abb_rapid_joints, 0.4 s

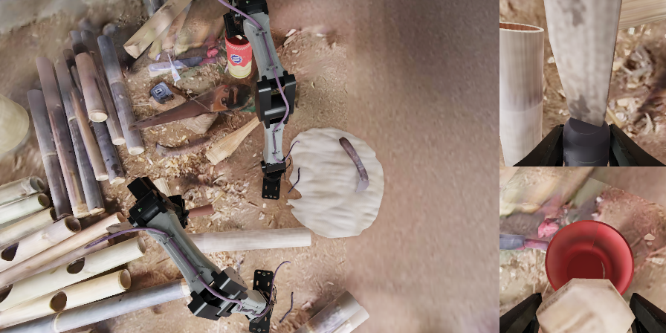R joints -69 109 114 -56 -1 0, 179 -693 279, 23 -58 -78, -93 -36 -1, 60. L joints -41 119 113 -85 0 -59, 299 -27 163, 0 0 -100, 31 -95 0, 29. Camera 68 -5 940, 3 -26 -96, -99 -11 0
T_ROB_R: MoveAbsJ [-69.3,109.2,114.4,-56.4,-0.5,0.0], vmax, fine, tool0;
T_ROB_R: g_MoveTo 59.6;
T_ROB_L: MoveAbsJ [-40.5,118.6,113.2,-85.0,0.3,-58.5], vmax, fine, tool0;
T_ROB_L: g_MoveTo 28.8;

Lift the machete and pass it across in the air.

T_ROB_R: MoveAbsJ [-69.4,112.1,117.3,-57.6,-0.6,0.0], vmax, fine, tool0;
T_ROB_R: g_MoveTo 32.4;
T_ROB_L: MoveAbsJ [-40.5,118.6,113.4,-85.0,0.3,-58.5], vmax, fine, tool0;
T_ROB_L: g_MoveTo 0.0;
